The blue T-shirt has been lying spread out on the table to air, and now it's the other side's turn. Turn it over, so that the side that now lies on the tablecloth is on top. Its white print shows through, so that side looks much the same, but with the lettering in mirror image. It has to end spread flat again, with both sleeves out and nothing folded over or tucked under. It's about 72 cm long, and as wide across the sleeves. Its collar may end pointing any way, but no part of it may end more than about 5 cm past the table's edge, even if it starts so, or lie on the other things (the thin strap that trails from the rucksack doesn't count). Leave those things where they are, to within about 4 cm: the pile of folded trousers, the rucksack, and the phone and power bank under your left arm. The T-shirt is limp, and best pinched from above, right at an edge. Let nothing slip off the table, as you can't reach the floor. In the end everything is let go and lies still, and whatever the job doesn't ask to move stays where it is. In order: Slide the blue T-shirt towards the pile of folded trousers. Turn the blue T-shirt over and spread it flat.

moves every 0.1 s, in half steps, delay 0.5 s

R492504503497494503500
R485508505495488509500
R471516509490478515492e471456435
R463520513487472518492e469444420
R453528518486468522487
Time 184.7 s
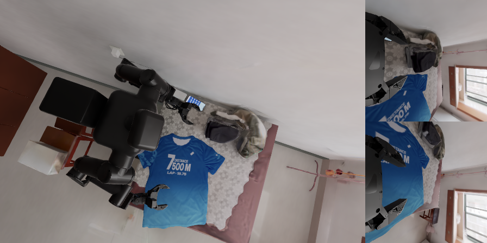C580 R477803176581558491489500401103e361733229 L526805311573558463454502411103e408732367

R456526517489470522491
R458522514487470521489
R458522514487470521493
R459520517487470521490
R460520516487470521493
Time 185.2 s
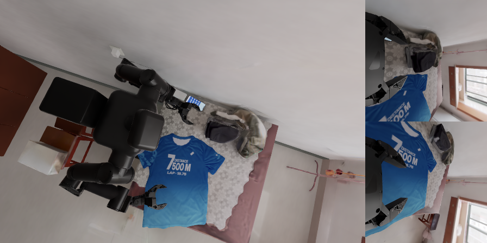C580 R472806178575566499506491401097e357727220 L526805311573558463454502411103e408732367

R457522516487468521490
R458522514489468519492
R459520517489470519489
R459520517487470521492
R457522519487470521490
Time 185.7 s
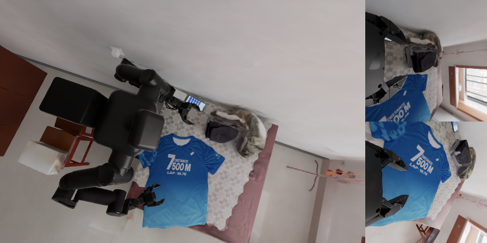C580 R460813182559581509538483409081e355717207 L526805311573558463454502411103e408732367

R457522519489470519493
R456522520489470519490
R457522519487470521493
R459520520489468522490
R460520521490468521493
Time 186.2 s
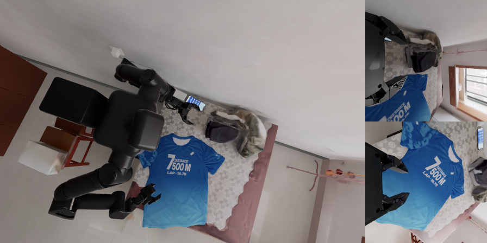C580 R451818185542590512561482423068e356710198 L526805311573558463454502411103e408732367

R459522520489470519490
R456522520487470521492
R456522523489470522489
R459524523490470521492
R466540518494478513493
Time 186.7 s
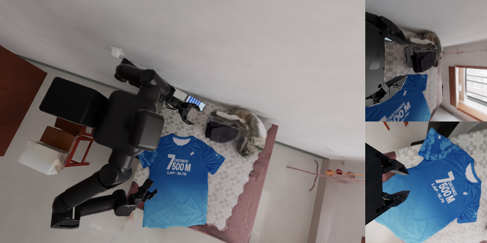C580 R440823188520597509584487447054e361705186 L526805311573558463454502411103e408732367

R473550516498488506500
R478548507498494506500
R485538505
R492528503499498502500
R495524503
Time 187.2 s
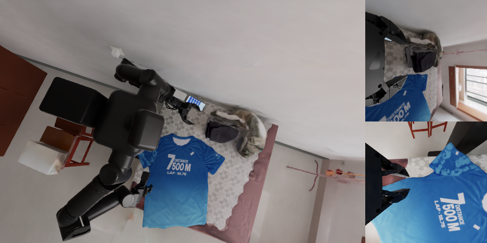C580 R431829191504600502595497469042e369705176 L526805311573558463454502411103e408732367

R496520505
R497518503
R497514503
R499514502
R499514502
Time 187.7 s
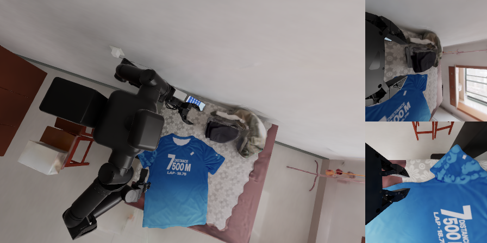C580 R425839193500600500596500473039e372711174 L526805311573558463454502411103e408732367

R496514502
R497510503
R499504502
hold
hold
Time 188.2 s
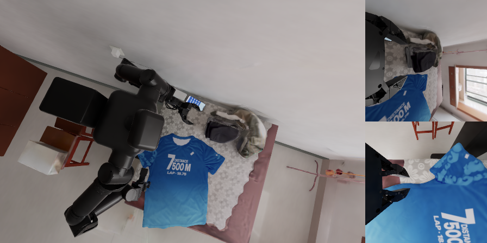C580 R425843194500600500596500473039e372713176 L526805311573558463454502411103e408732367

hold
R506504500
R510508501
R511510502
R510508504
R509510502
R507512501
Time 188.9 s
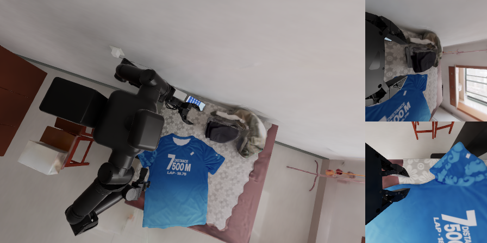C580 R424844194500600500596500473039e372715176 L526805311573558463454502411103e408732367

R507512501
R504512501
R502512501
R499510502
R502512501
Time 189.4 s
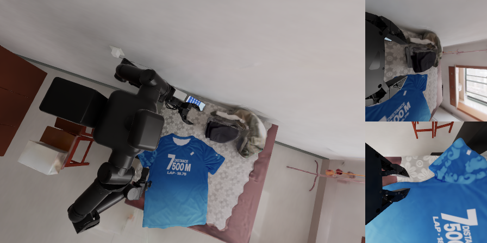C580 R427847194500600500596500473039e373718177 L526805311573558463454502411103e408732367

R502514501
R502512501
R500500500
hold
hold
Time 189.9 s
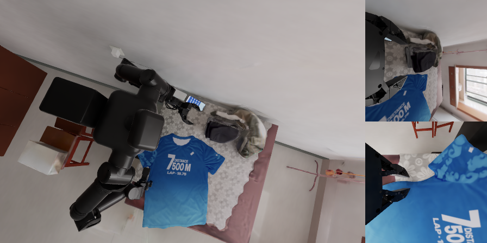C580 R427850194500600500596500473039e373720178 L526805311573558463454502411103e408732367

R500498500
R499496502
R497496500
hold
hold
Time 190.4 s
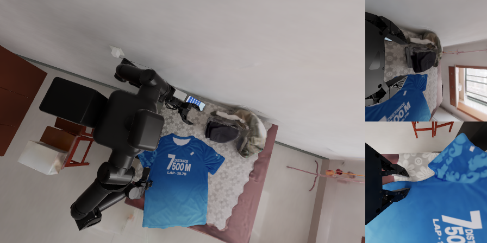C580 R427851194500600500596500473039e373721179 L526805311573558463454502411103e408732367

R500500500500500500481
R500502500500500500481
R500502500500500500465
R499502502499500502474
R497500500499500502482
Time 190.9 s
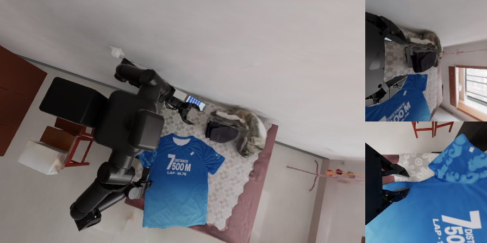C580 R427850194500600500596500473039e373721179 L526805311573558463454502411103e408732367

R500500500500500500487
R498500499500500500487
R498500499500500500487
hold
hold
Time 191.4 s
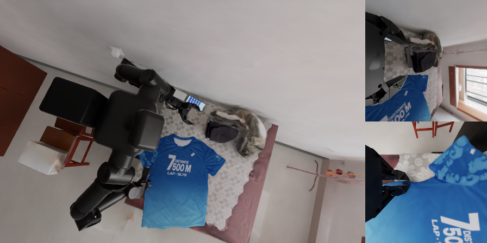C580 R427850194500600500597500474013e373721179 L526805311573558463454502411103e408732367

R500500500500500500489
R500500500500500500490
R500500500500500500491
R500500500500500500491
hold
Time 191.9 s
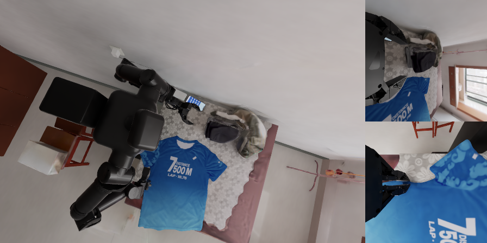C580 R427850194500600500597500474010e373721179 L526805311573558463454502411103e408732367

R499488492500496500491
R500474484500494500491
R500480460500482500491
R497492445500474500491
R500498426499468502491
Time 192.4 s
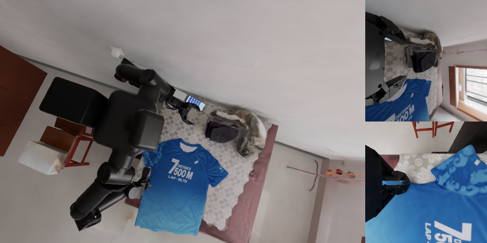C580 R427850194500600500597500474009e374719177 L526805311573558463454502411103e408732367

R503498423499466502491
R504498437497474500491
R507500440499476502491
R512500437502470501491
R518498439498476499491
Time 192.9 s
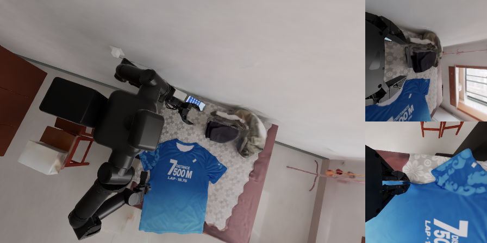C580 R427847185500600501600500490009e379712170 L526805311573558463454502411103e408732367

R521500439497476500491
R524500439499470502491
R527498441498476499491
R533498441497476497491
R537500439498470499491
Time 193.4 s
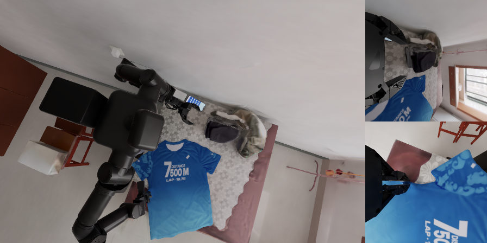C580 R430846169500600501599500515009e388707162 L526805311573558463454502411103e408732367

R537500448498476499491
R546498447498478499491
R550498445500472497491
R549498453498478496491
R555496455500476497491
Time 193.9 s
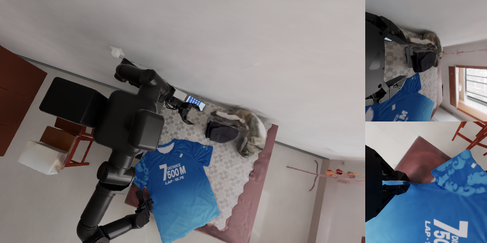C580 R433847157499600501593501537009e392709160 L526805311573558463454502411103e408732367

R558500455501468498491
R556496463500480497491
R545496488498478496491
R526500507500466497491
R522500524503460500491
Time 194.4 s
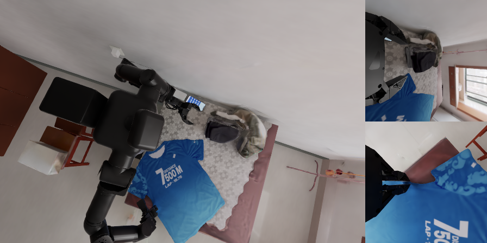C580 R442847144498600500580501560009e398718161 L526805311573558463454502411103e408732367

R525498529501460498491
R520500541501464498491
R504500551500468500491
R493500544500478500491
R484500534502488501491
